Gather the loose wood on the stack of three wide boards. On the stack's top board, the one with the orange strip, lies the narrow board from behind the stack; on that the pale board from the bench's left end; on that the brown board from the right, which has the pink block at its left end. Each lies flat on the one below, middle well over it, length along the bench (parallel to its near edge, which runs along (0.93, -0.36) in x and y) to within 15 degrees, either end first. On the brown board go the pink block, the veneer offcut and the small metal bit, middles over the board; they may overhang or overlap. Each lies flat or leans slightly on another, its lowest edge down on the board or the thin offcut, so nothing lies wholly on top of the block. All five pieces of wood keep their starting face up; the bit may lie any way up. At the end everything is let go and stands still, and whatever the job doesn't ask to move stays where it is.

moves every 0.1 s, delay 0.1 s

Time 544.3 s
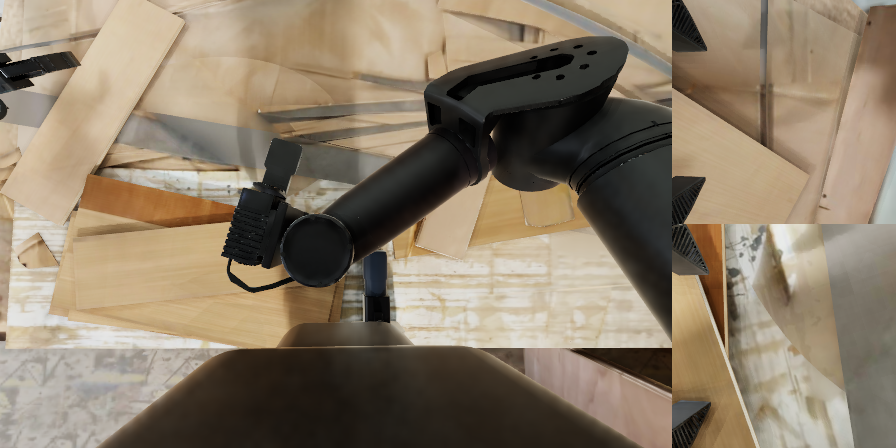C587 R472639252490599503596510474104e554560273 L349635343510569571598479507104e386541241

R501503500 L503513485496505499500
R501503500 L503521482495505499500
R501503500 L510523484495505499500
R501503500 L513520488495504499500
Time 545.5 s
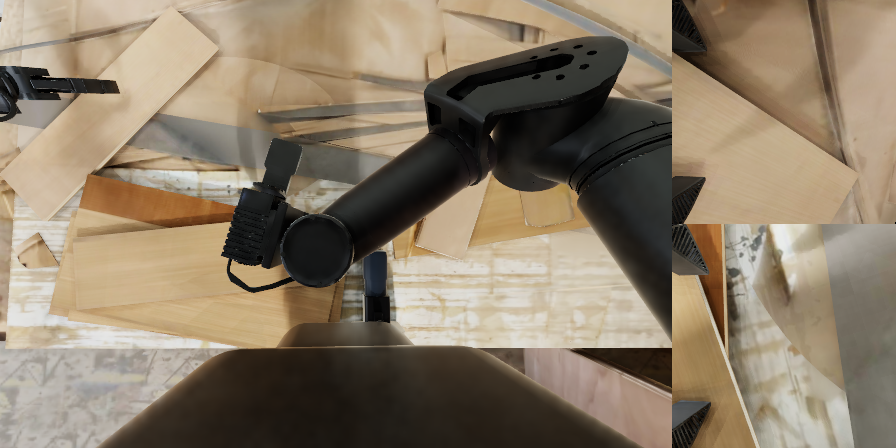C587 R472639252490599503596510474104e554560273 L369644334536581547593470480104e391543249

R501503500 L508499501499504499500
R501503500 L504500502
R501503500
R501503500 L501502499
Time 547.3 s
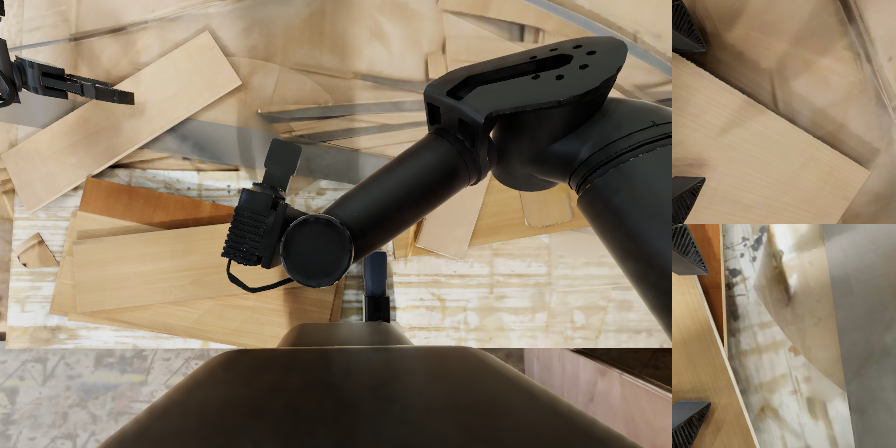C587 R472639252490599503596510475104e554560273 L382643328549584523582464456104e396544255

R502503500 L532497485494522503500
R501503500 L531495484495521502500
R501503500 L526494484496519503500
R502496500 L517490493497514501500
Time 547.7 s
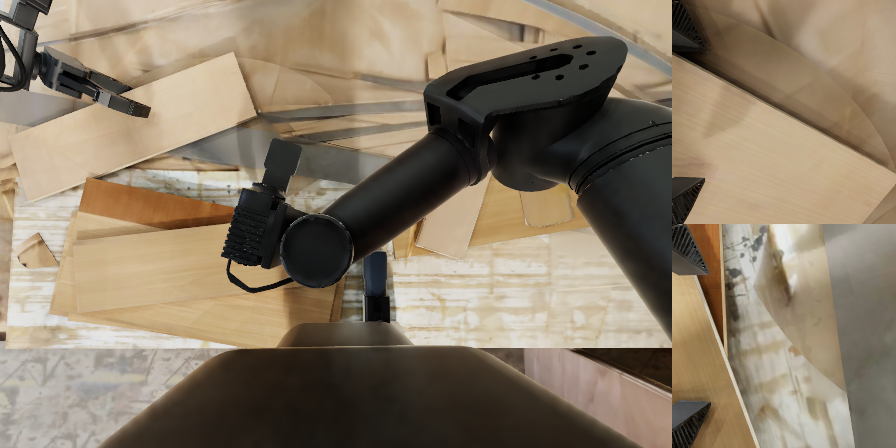C587 R472639252490599503596511475104e554560274 L393643321548588501568463437105e396539257

R502490500 L509485503498509500500
R500478509502498500500 L491473511501503501500
R498471520504497500500 L480461512502499500500
R496474540508495499500 L464462497505494500500
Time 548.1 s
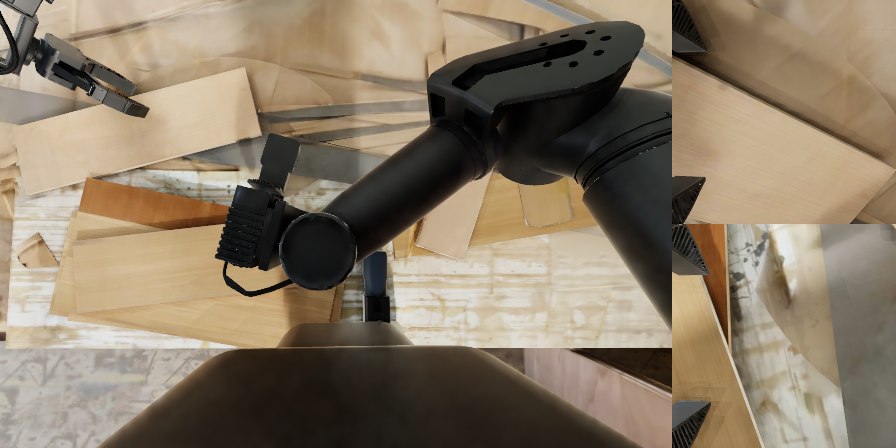C587 R473634253491599504597510476104e554557275 L395637320547588492561461431104e395535257

R496480555511492498500e502467518 L454470484506491500500
R497484568514491498500e505465517 L446480468506487500500
R496485573515491499500 L445488463508485500500e465492441
R497486572514491498500 L444492459504484503500e473495445
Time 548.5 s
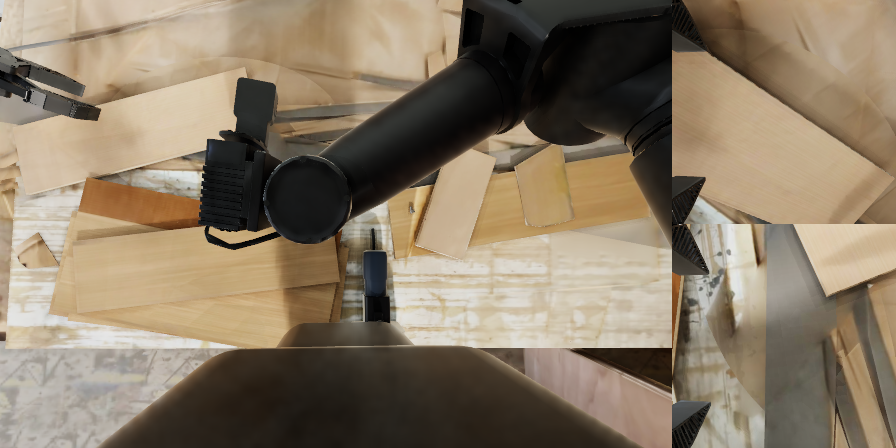C587 R470626274491598518599511491104e555545281 L376628311546588505570467437104e384527244

R497486572514491497500 L443496458499483506500
R497486569514491498500 L444497461493483511500
R498487566514492498500e505489503 L442495464490482515500
R500490549510494498500e505498501 L448493472490484515500
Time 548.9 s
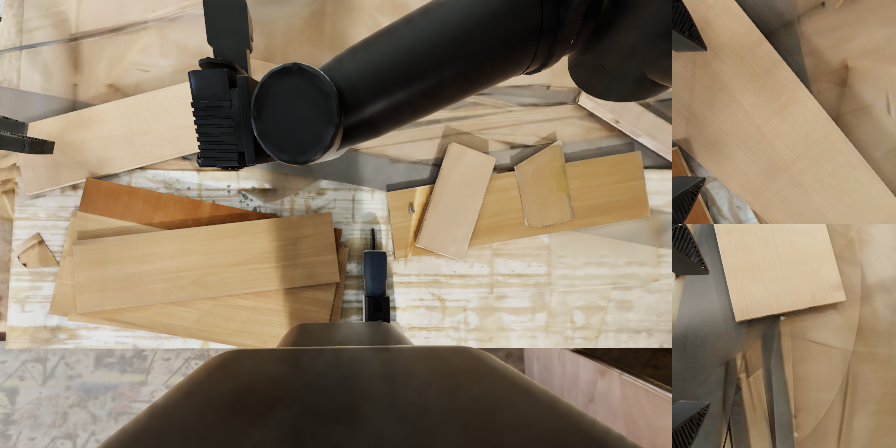C587 R467621301489593536599509508104e555535285 L352628291532594508587474459104e377525228

R501495531505497499500 L449494472489484515500
R501498514 L462495481492488511500
R502499507 L476496490496493507500
R501500503 L489498498499497503500
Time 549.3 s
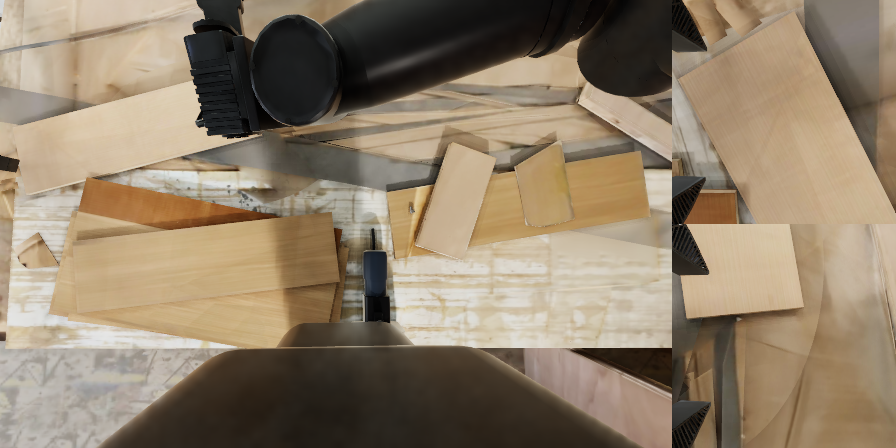C587 R466619311488590542599507514104e556534285 L334626279514599498597486480104e377524227

R501500502e502505499 L497498502
R501500502e502505499 L501498504
R502502500 L501499503
R502501501 L501499502
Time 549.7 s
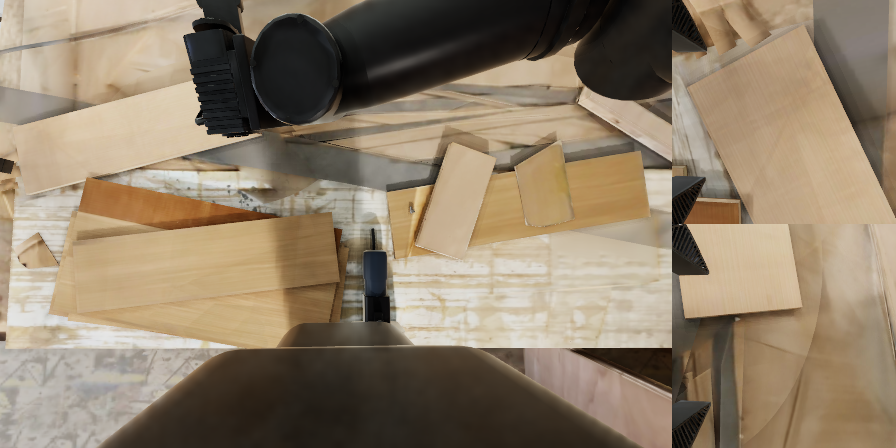C587 R466619312488590542599507514104e557535285 L332626279512599498597488481104e377524228

L500499502
L500499502
L500499502
hold
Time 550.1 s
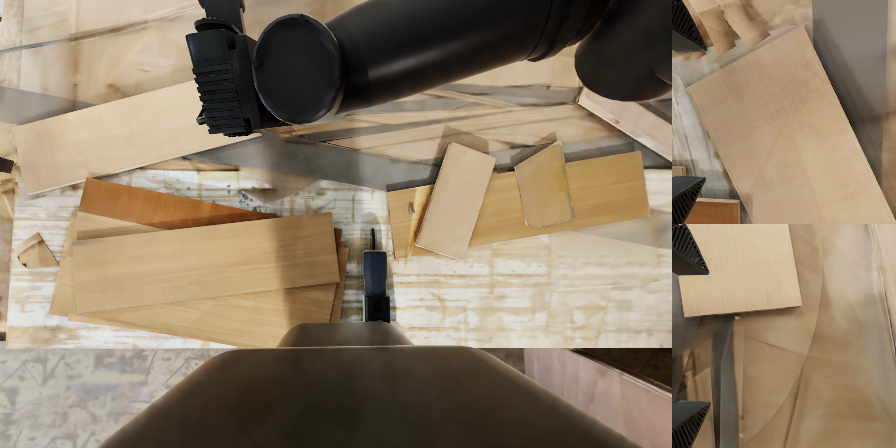C587 R466619312488590542599507514104e557535285 L332626279512599498597488481104e378524228

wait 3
R501501502499502500500 L498507501500499501500
R502503503498503500500 L496514501
R504505505497505501500 L492531498498497501500
R506507507496507501500 L488544496498495502500
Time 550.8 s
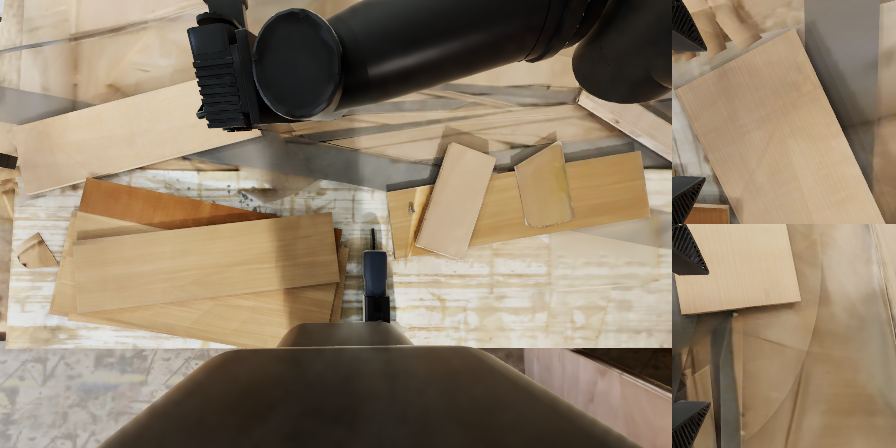C587 R467620313489591541599507510104e557536285 L332629282512599501598488483104e379527232

R508509510495509501500 L489546493497497502500
R508509511494509501500e504512497 L493543490496498501500
R509509511494509502500e504512497 L501532491496499501500
R509510510494509502500 L509526491496500501500
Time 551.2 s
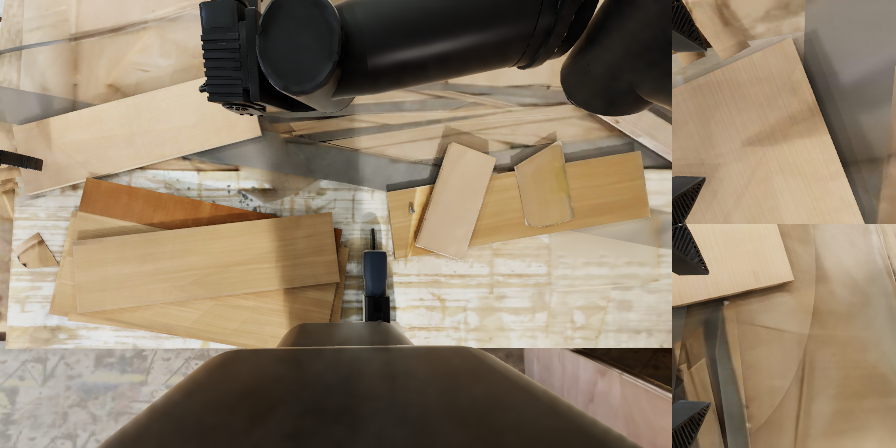C587 R470623317493594535600509498104e558539284 L328643283511599501599489488104e387540244

R508509510495509501500 L514512498498501499500
R508508510495509501500 L517505501
R500500500500500500500 L500500500500500500500
R500500500500500500500 L500500500500500500500
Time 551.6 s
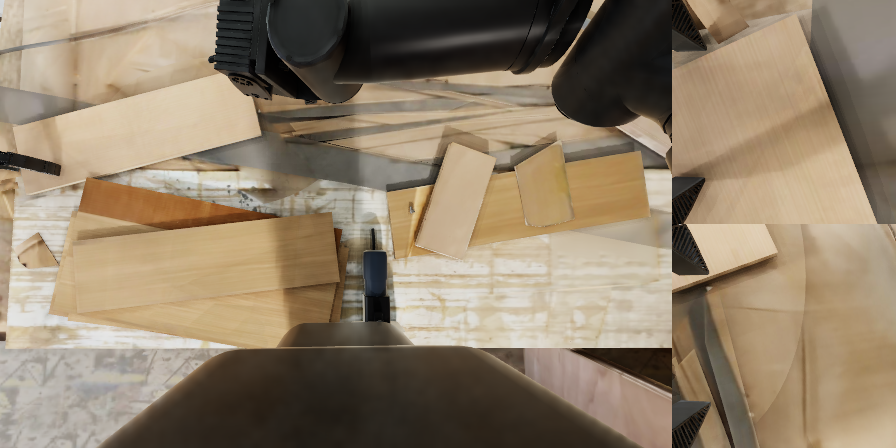C587 R474626321495595530599509487104e558542283 L329646283509600500599491489105e389543245

L501506495
R501500503 L498502497
L497504495e505508502
L501504495
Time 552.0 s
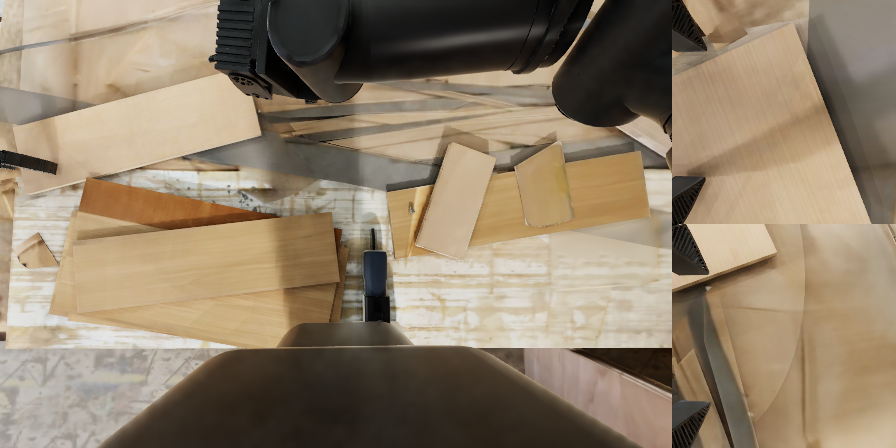C587 R474626321495596529599509486104e558542283 L329647283509600499599491488104e390545246

L502504496
L499502495
L499502496
L499501497
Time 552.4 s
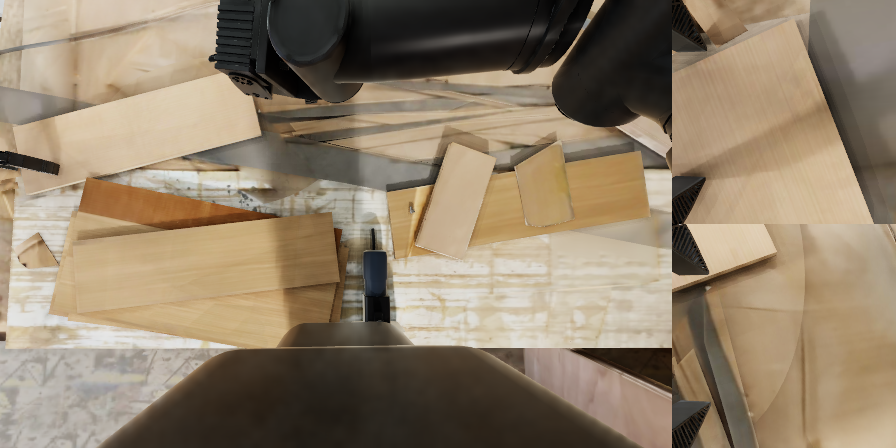C587 R474626321495596529599509486104e558542283 L329648282509600499599491489104e391545246

L500501498
hold
hold
hold
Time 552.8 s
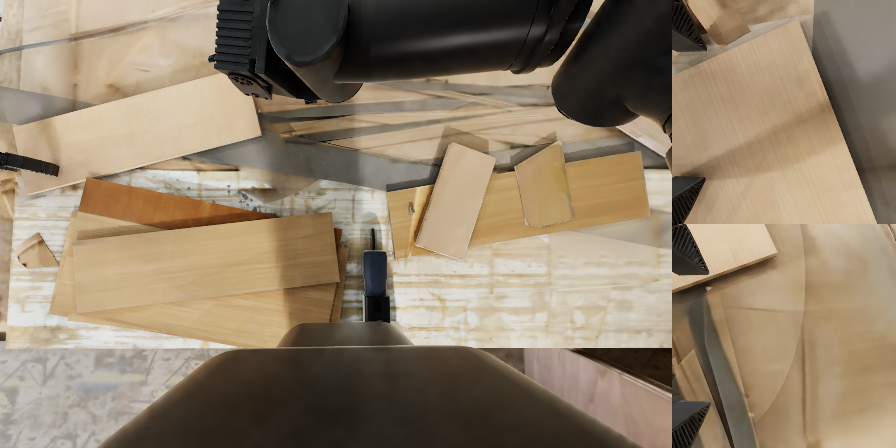C587 R474626321495596529599509486104e558542283 L329648282509600499599491489104e390545246

hold
R501501500 L502500500
L504501500500500499500
R501502501499502500500 L510501503500501497500e495494497
R502503502 L515501505501502496500
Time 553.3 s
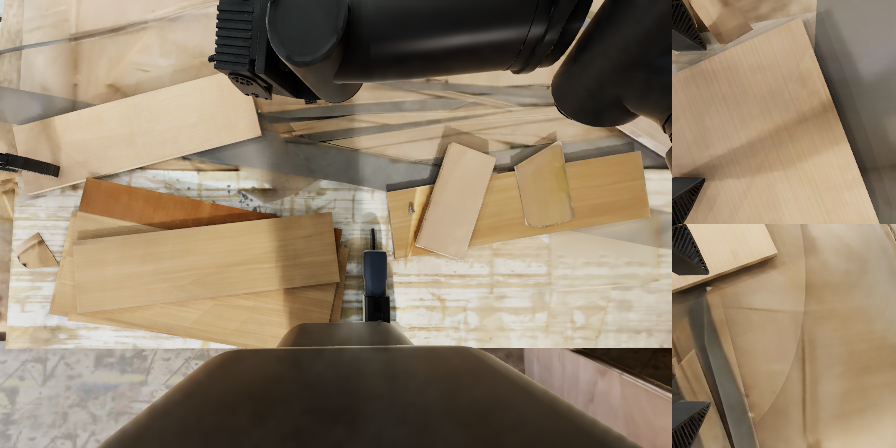C587 R474626321495596528599509485104e558542283 L330648281510600498599490489105e389544245

R502503502498502501500 L522501510501501495500e493489496
R502503501498502501500 L526499512500502494500
R503503503498503500500 L533497519500504494500
R503503503498503500500 L536495522500505495500
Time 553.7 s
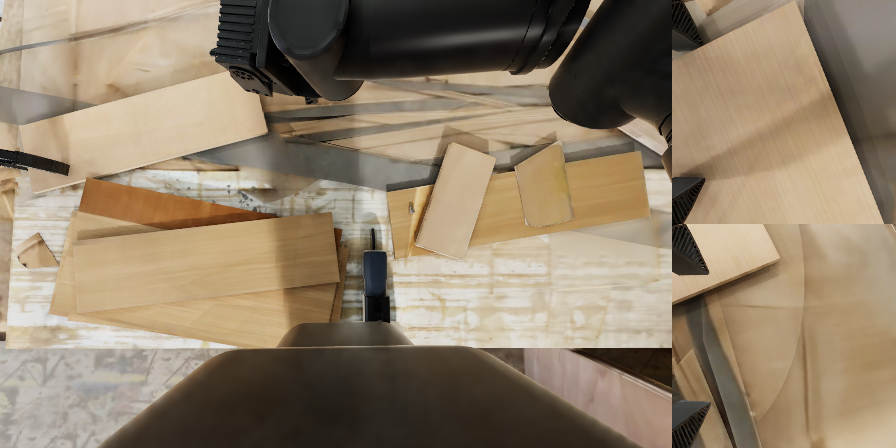C587 R475627321496596526598509482104e558542283 L337648283515599497598484487105e387541244

R502503502498502501500 L537494523500505496500
R502503501498502501500 L537494523501505497500
R503503502499503500500 L535494522502505499500
R503503503499503500500 L534494521502504500500
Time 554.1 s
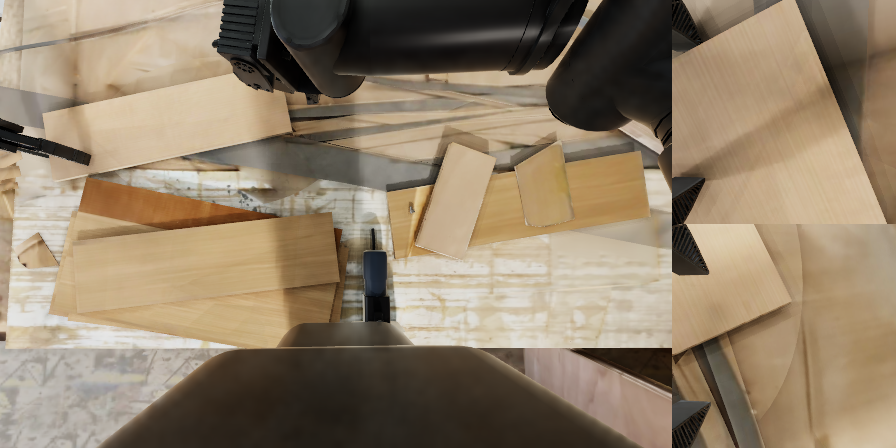C587 R476628322496597524597509479104e558543283 L350648290518598494596481481105e386537244

R502503501 L526494517502503500500
R501502500 L519495514502503499500
L509496508
L505497506
